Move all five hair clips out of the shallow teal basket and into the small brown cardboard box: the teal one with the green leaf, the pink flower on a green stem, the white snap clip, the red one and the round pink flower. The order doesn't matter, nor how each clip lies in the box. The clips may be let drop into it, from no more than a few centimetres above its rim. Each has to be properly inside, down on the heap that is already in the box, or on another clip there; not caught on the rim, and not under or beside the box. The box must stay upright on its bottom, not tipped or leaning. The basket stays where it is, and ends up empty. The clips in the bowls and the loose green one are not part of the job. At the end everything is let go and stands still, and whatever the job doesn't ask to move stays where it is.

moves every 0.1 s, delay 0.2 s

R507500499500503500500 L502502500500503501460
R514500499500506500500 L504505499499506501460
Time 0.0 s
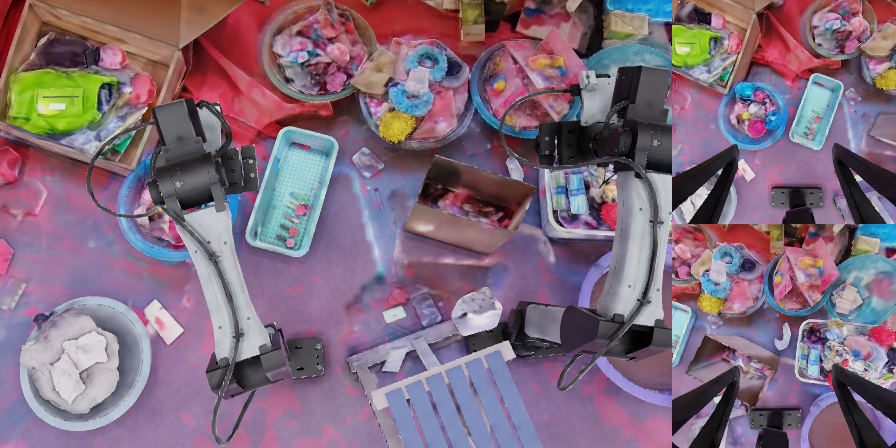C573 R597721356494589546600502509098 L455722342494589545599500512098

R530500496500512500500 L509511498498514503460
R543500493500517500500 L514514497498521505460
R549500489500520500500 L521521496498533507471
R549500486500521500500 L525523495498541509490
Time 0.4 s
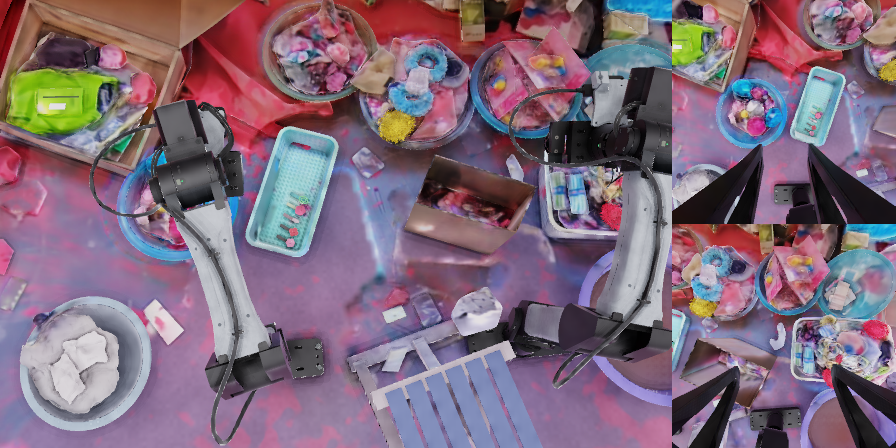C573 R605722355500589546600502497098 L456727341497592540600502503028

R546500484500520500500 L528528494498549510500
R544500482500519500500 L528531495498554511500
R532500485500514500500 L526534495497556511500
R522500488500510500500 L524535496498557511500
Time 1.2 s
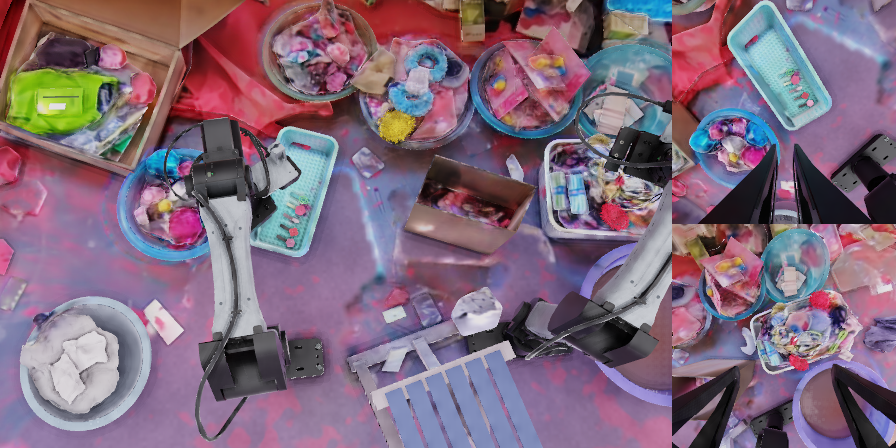C573 R627721348514589544594502466098 L470753337511598519554511417019

R502500499 L510546498494557512500
R502500499 L507547498494557512500
L503542499494552511500
L501537499495548510500
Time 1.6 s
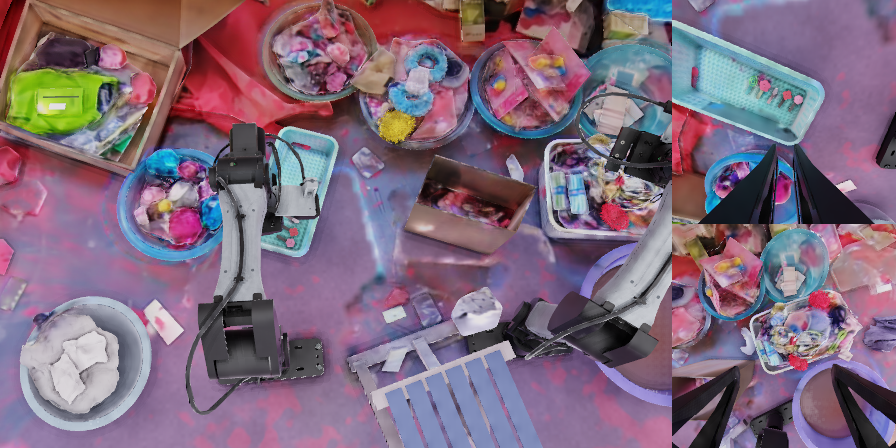C573 R627721348514589544594502465098 L474771336507600503493504400019

L500526500497535507500
L499518500498523505500
L499512501500513503500
L500511501500507502500
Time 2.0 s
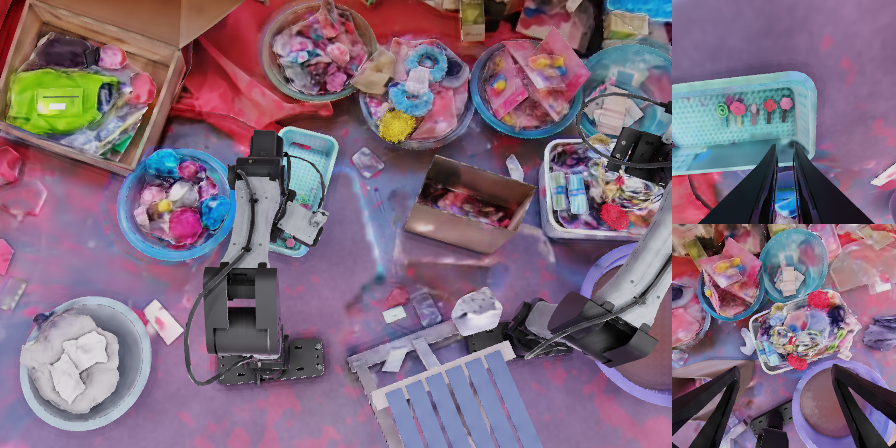C573 R628721348515589544594502465098 L475779335501600498461498408019

L501509501500504501500
L502507501
L502504501
L501503501
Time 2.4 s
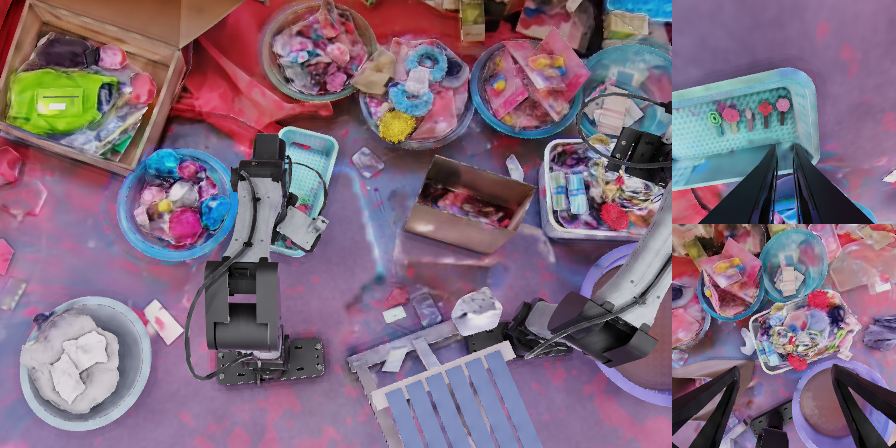C573 R628722348515589544594502465098 L474782335500600497457498410019

L501502502
L501502502
L501502502
L501501501
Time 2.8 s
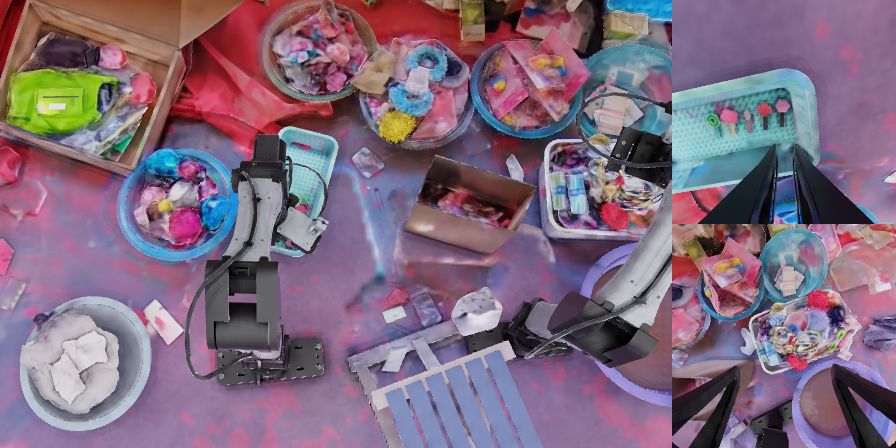C573 R628722348515589544594502465098 L474782335500600498456498410019

hold
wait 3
L504504499500503500500
L507508497500505500500
L507515496500504500500
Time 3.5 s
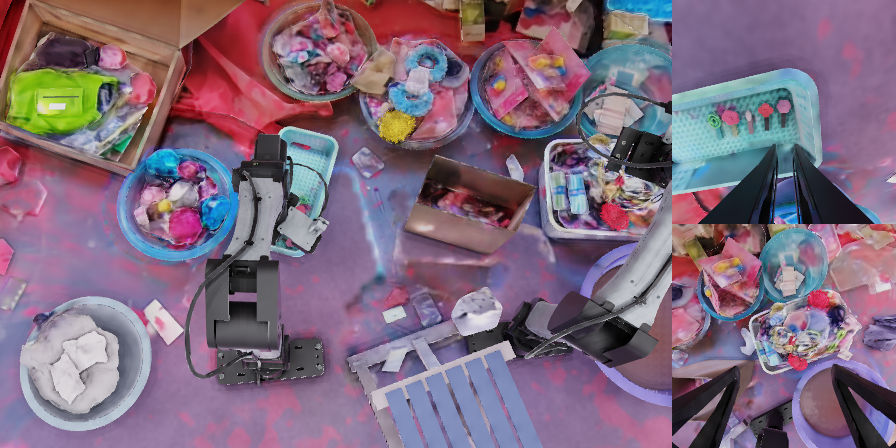C573 R628722348515589544594502465098 L475783336499600498455498411019

L504519496
L502521496
L501520497
L500517498
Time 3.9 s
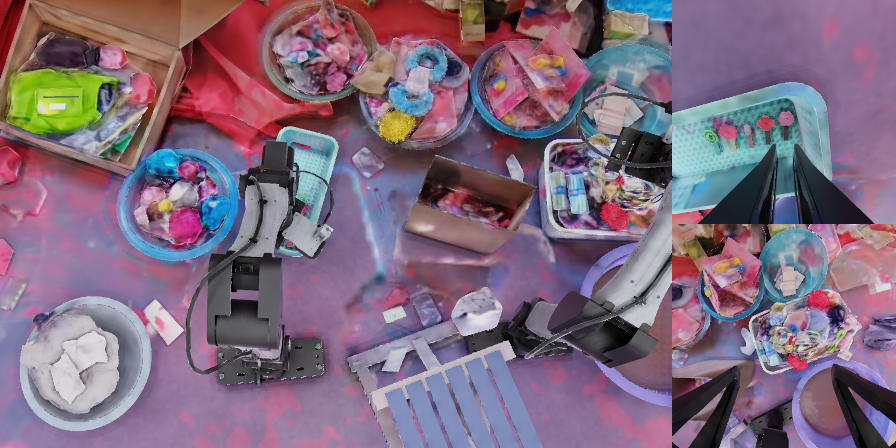C573 R628722348515589544594502465098 L477789335499600499452499413019

L500513498
L500509498
L500507499
L500505499499500500481
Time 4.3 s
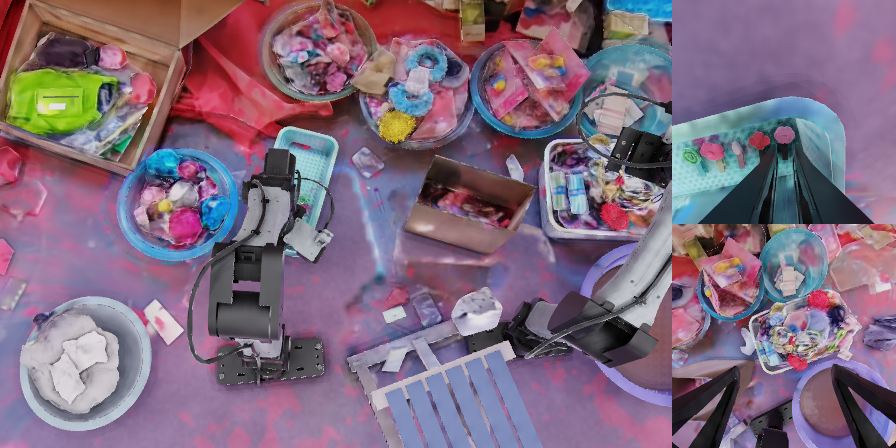C573 R628722348515589544594502465098 L477794334499600498451498413019

L500505499499500500481
L499505495497500500495
L499505495497500500495
L499505495497500500495
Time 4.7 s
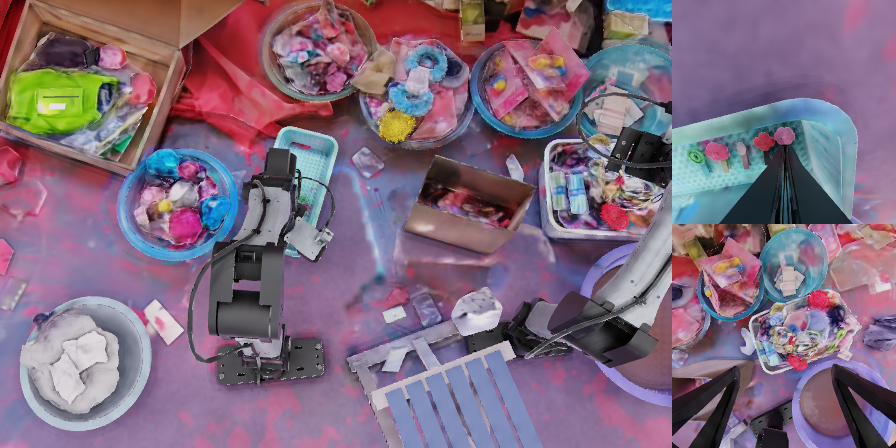C573 R628722348515589544594502465098 L477794336500600500451500413005

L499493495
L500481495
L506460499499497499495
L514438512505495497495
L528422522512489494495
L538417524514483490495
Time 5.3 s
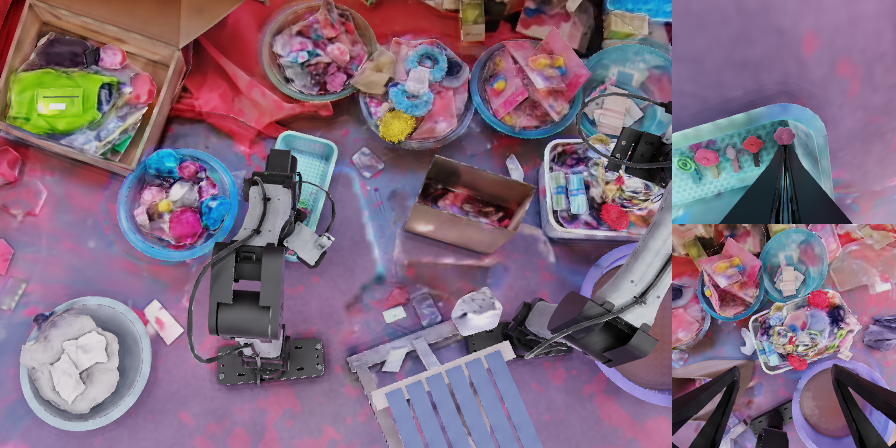C573 R628722348515589544594502465098 L478788330499599489451490414005

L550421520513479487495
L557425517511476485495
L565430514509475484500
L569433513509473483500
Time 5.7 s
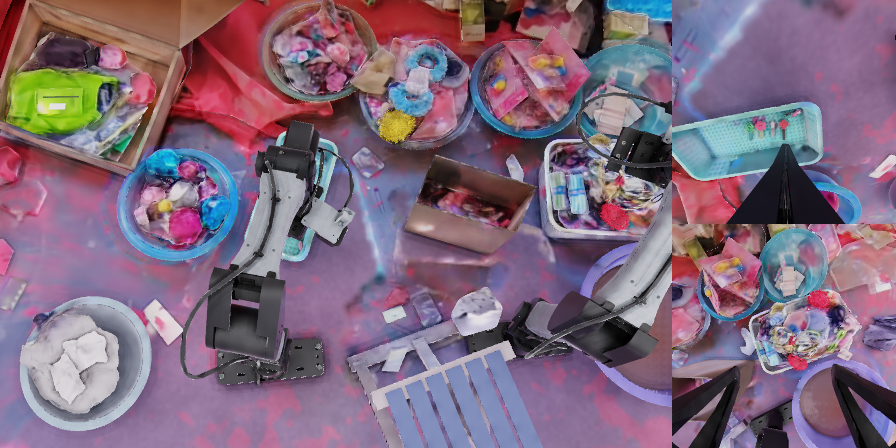C573 R628722348515589544594502465098 L491766336505600498461501408000

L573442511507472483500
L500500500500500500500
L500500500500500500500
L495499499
